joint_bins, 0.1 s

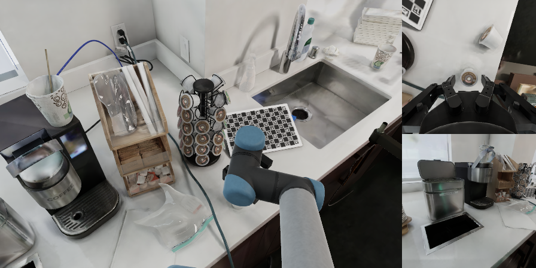R joints -234 -72 102 -121 -90 28, 446 -383 60, 0 -1 -100, -99 -14 0, 68. Camera 152 2 886, 53 -41 -75, -61 -79 0

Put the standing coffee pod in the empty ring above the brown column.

128 128 128 128 128 128 83
